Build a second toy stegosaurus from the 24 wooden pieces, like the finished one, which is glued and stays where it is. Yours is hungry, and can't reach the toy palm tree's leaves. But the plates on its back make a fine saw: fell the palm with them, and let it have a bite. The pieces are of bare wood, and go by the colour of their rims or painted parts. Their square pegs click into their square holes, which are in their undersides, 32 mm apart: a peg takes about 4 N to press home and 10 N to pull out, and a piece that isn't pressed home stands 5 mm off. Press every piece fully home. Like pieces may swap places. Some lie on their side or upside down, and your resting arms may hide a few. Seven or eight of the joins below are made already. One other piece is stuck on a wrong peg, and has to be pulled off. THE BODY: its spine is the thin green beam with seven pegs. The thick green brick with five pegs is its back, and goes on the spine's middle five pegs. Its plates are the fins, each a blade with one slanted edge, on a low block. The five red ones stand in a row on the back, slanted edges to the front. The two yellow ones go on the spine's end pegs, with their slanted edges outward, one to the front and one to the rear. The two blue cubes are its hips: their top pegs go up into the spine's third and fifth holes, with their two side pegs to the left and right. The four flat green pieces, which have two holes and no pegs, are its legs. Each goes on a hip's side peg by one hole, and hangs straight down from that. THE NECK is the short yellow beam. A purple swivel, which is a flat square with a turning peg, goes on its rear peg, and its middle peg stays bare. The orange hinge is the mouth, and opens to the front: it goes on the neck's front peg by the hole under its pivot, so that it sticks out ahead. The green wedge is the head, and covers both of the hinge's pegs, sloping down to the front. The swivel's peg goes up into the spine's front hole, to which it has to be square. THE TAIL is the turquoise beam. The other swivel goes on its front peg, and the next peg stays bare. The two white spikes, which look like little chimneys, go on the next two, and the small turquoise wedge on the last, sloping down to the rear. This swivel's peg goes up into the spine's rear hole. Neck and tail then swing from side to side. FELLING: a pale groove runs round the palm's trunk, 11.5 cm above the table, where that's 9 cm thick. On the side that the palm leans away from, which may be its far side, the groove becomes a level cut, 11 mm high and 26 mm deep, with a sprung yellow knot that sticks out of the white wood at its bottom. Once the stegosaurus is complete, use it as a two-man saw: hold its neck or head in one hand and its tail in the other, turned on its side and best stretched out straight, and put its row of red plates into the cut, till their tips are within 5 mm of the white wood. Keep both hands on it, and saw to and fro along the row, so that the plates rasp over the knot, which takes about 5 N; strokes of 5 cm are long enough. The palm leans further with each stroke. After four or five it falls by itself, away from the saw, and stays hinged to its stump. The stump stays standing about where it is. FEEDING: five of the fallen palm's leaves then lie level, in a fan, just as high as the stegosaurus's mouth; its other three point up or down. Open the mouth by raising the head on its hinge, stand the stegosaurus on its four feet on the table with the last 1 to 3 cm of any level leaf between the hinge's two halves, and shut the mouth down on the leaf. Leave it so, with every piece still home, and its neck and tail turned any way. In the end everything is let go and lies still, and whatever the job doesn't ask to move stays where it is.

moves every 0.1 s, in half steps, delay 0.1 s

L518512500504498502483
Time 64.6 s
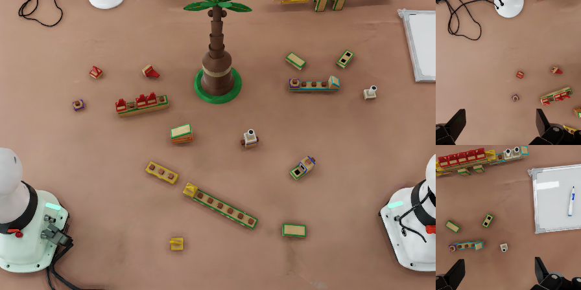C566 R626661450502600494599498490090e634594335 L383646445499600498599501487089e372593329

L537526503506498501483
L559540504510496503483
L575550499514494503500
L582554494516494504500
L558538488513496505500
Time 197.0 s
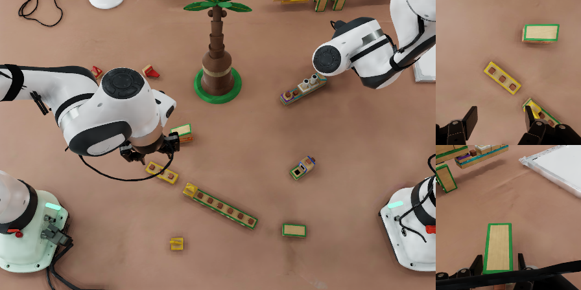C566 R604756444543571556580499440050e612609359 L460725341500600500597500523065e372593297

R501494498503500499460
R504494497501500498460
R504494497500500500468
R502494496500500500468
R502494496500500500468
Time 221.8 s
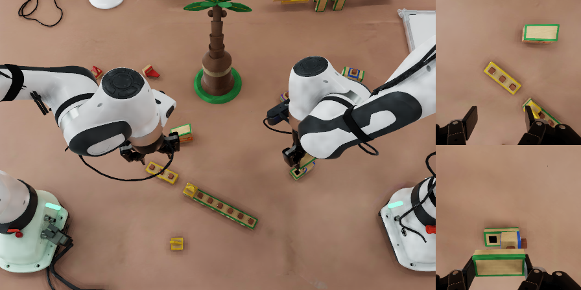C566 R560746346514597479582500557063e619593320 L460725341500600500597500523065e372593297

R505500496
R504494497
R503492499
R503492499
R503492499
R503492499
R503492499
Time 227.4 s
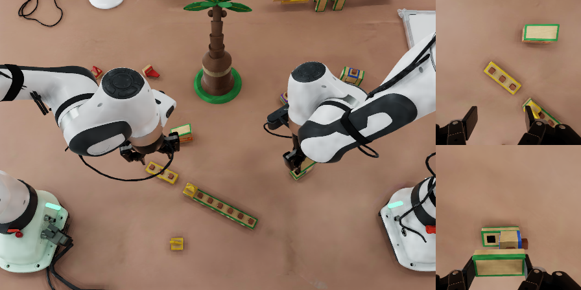C566 R562748345516596479581499558063e618594323 L460725341500600500597500523065e372593297

R495512502
R495512502
R495512502
R496512500
R496512500
R496512500
R496510500
R496510500
R496510500
R496510500
R496510500
R496510500
R496512500
R497506501
R498502499
R498500499
R498496499
R497494501
R495492502
R495492502
R496492500
R497494501
R498494499
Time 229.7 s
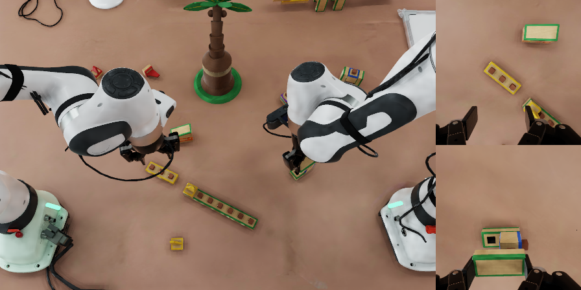C566 R561748345516597479581499558063e617594323 L460725341500600500597500523065e372593297

R498494499
R498494499
R498494499
R498494499
R500494500
R501496498
R501496498
R501496498
R501496498
R501496498
R501496498
R501496498
hold
R503498499
R503500499
R504502497
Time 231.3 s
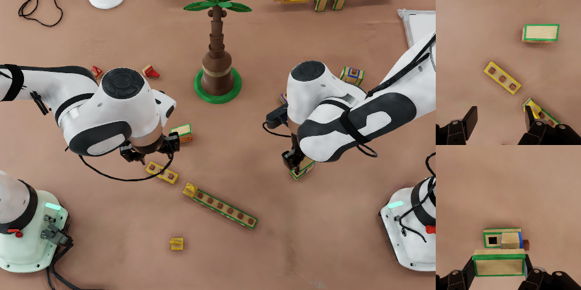C566 R561748345515597479582500558063e617594323 L460725341500600500597500523065e372593297

R504504497
R504504497
R504506497
R504508497
R504510497
R504512497
R505516498
R505516498
R504516497
R503514499
R503514499
R503514499
R503514499
R500514500
R500512500
R498510499
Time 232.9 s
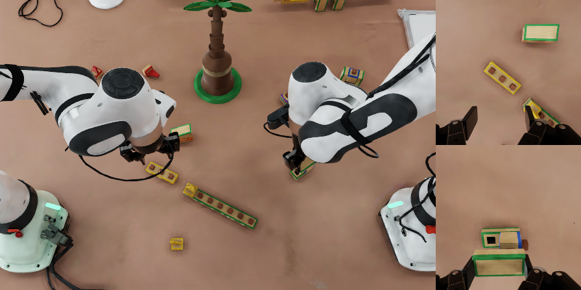C566 R561748345515597479582500558063e617594323 L460725341500600500597500523065e372593297

R498510499
R498510499
R501510498
R501508498
hold
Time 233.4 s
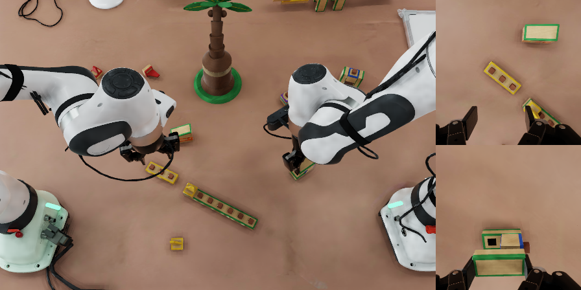C566 R561750345515597479582500558063e617594324 L460725341500600500597500523065e372593297

R501496503
R501496503
R501496503
R502496501
R502496501
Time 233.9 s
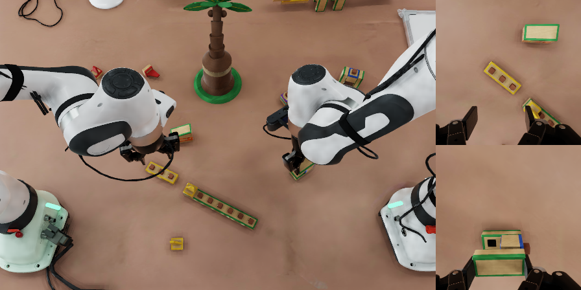C566 R561750345515597480581500558063e616594324 L460725341500600500597500523065e372593297

hold
hold
hold
hold
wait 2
R503510499
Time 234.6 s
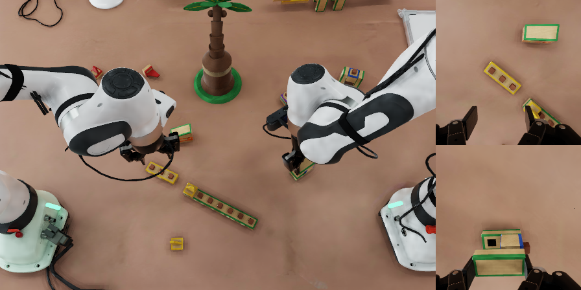C566 R561750345515597479581500558063e616594324 L460725341500600500597500523065e372593297

R505520498498500499490
R507528495
R509534491496500500490
R509536491
R507536490
R506534494
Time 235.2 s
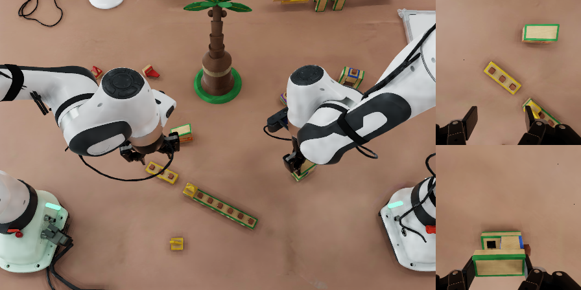C566 R562751344517596478581499558063e615595325 L460725341500600500597500523065e372593296

R506534494
R502524496
R497514501
R496512503501500503490
R493512505
R493512505
R493512505
R493512505
R493512505
R493512505
R493512505
R493512505
R493512505
R493512505
R493512505
R493512505
R493512505
R493512505
R493506505 L493484514500496500500
R493500505 L486466531500490500500
R493492505 L478446550500484500500
R493486505 L471428564502480501500
R493478505 L465416570504480500500
R493478505 L468430556504484500500
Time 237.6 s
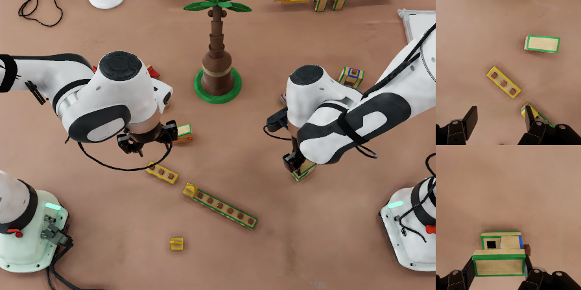C566 R562751345517596478581499558063e616595325 L458719348500600497595501532065e370593295

R486468504503498504490 L467430555506484501500
R480458503503496504490 L464430556506484501500
R476448503504494505490 L459424564506480501500
R478452502504494505490 L464436556506484501500
R454462496504488505490 L467442550505486503500
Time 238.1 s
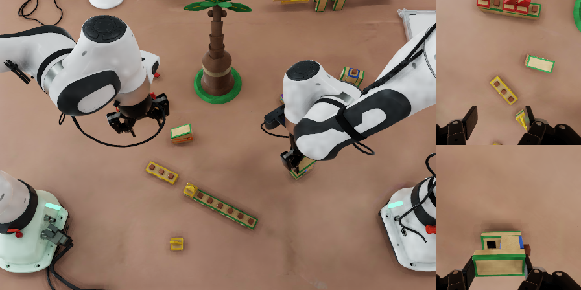C566 R560748345518596477581499558063e616594325 L455709356501600497591500541065e367594291

R431472493504480505490 L469450542507490504500
R411482489504476505490 L470454540507490504500
R395490485502474505490 L474464532507492504500
R388502481498476504490 L476474524507494504500
R389510480495476502490 L479482514506496506500
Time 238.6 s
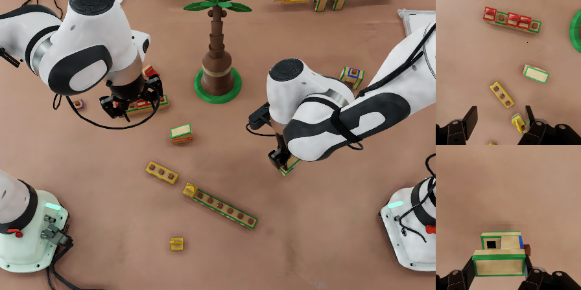C566 R549743346518597483574498567063e614595325 L453702362502600497589499546065e366595289

R386512480496476500490 L479486509506498506500
R386514480496476500490 L479488509506498506500
R390512481496478500490 L481488510507498504500
R411508480496482500490 L484488509505496503500
R424510480496486500490 L488492505
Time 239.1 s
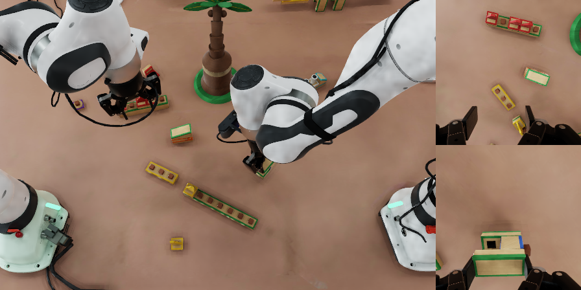C566 R533745345521597485563498578063e605600334 L451701363501600498589500546065e366595289

R434510483497488501490 L492496503
R442510485497488501490 L496500500
R449510485497490501490 L498504499
R461512484497494501490 L498506499
R472516485 L498506499
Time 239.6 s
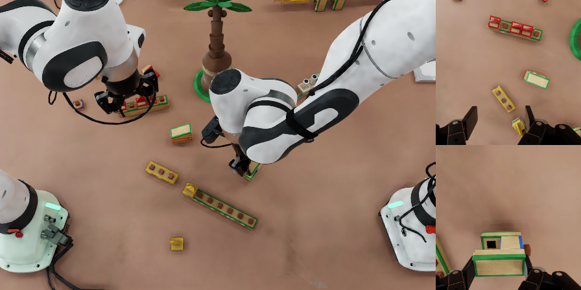C566 R524746344522596486558499582063e599604338 L450700363500600500588500548065e365595287

R480518487 L498506499
R483516489 L500504500
R481514488
R479514489
R477512488
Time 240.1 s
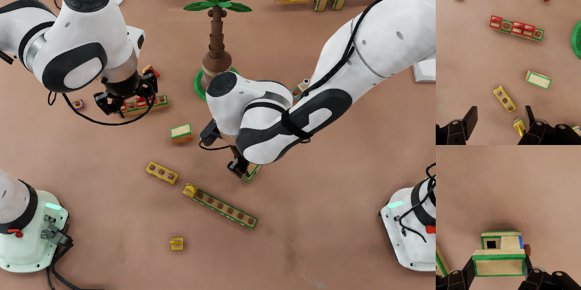C566 R524749344524596485557499582063e596606340 L449700363500600500588500548065e365595287

R477512488
R477508488502498505490
R476506490501498507490
R476504490501498507490
R476504490501498507490
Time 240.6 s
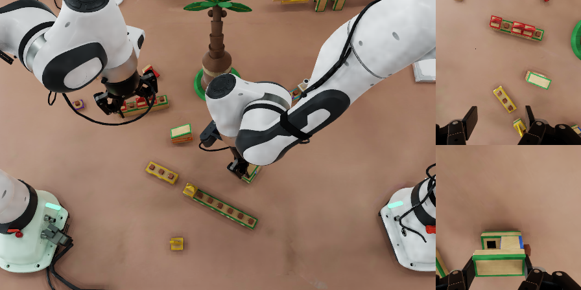C566 R524750344524596485557498582063e596607341 L449700363500600500588500548065e365595287

R479504489
R483504489
R489502492
R494500494
R498500499
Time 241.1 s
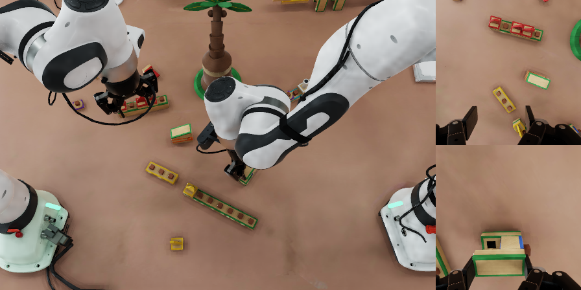C566 R521751342522597486556500583063e595607340 L450700363500600500588500548065e365595287

hold
hold
hold
hold
hold
R499498497498502499514 L494484508500498500500
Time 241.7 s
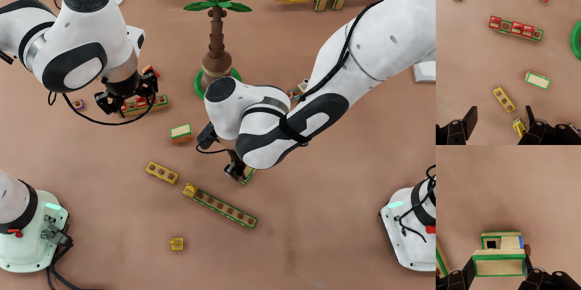C566 R521751343521597486556500583063e595607340 L450700363500600500588500548065e365595287

R499498497498502499511 L487468516500494500500
R498490499498500499511 L477444531500490500500
R497482501498500499507 L468422540499486502500
R497476501 L461408543501484503500
R496452503 L453390550501480503500
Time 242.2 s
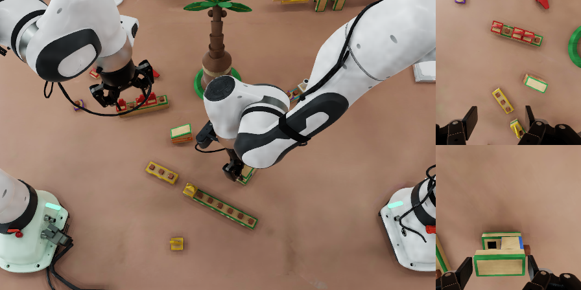C566 R520750343521597486557500582074e595607340 L447694369501600499585499553065e365596286

R493430505 L448378556503476504500
R496428503495492502500 L447380553503476504500
R504432502491484509500 L452388549501478503500
R513444500489476512500 L458400541500480504500
R523452503484468517500 L463414535500482504500
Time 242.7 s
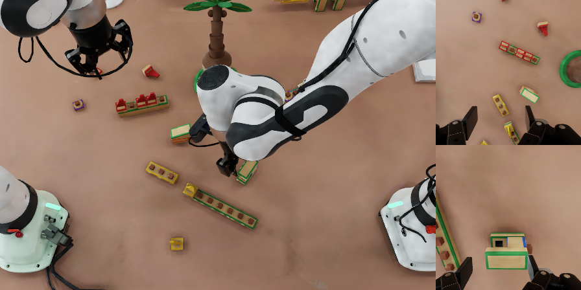C566 R516743344519597484554503584074e597606339 L439676378502600500578498562065e364596284

R530456502483462520500 L468424531500484504500
R534458504482460525500 L479446518500488504500
R535458507483458527500 L486466509498492504500
R537462508486458531500 L493482501497496505500
R538464509488458532500 L495488497497496505500
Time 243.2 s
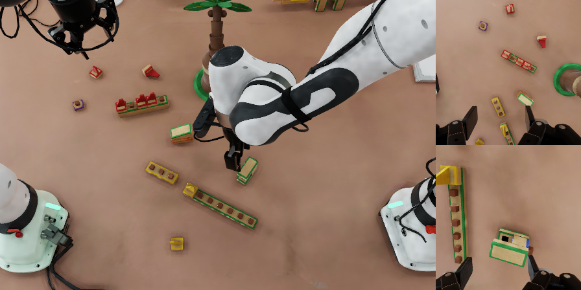C566 R516737345510596474533521592074e602603339 L435667383502600501574498567065e365596284

R542470511489458533476 L496490498497498505500
R544474514491458534476 L496490498
R545482517493458535476 L498490499
R545488517493458535493 L502494501
R545494517495458536500 L504498502
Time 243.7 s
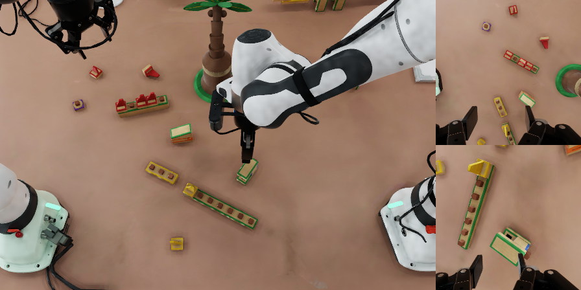C566 R519734347497593465502535593050e608599337 L434665382501600500573499568065e365596284

R542500515495460536500 L504502502
R540506514497460537500 L505504503
R536510512498460538500 L504504502
R536512510500462538500 L504504502
R532514508500462538500
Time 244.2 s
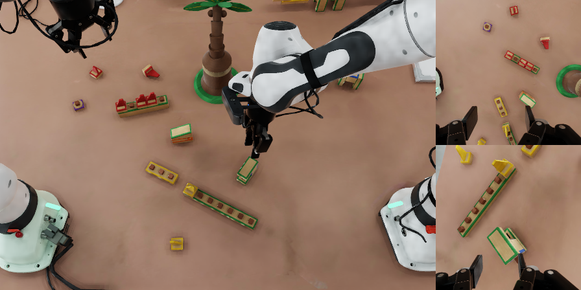C566 R523736351484588456467538587050e612599338 L434665383500600500573500568065e366596285

R529518504500462538500
R525522504499462540500
R520526501501464541500
R514530499500464543500
R511532497500466543500
